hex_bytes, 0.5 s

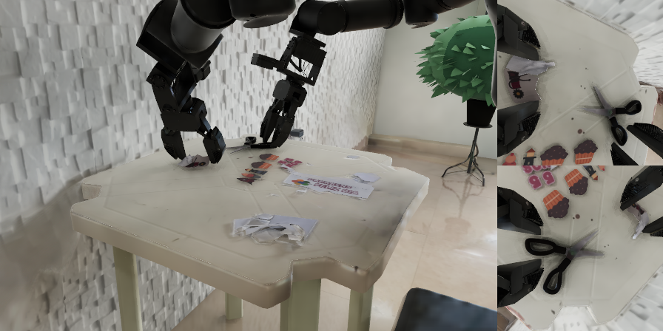R 54 289 991, -38 91 -15, -35 0 94, 42. L -118 297 862, 14 90 41, 95 0 -31, 66. Camera 305, 0 34 94, 100 0 0

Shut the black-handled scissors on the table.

9B58B48748D97F95F428884F8097137F27FC812000
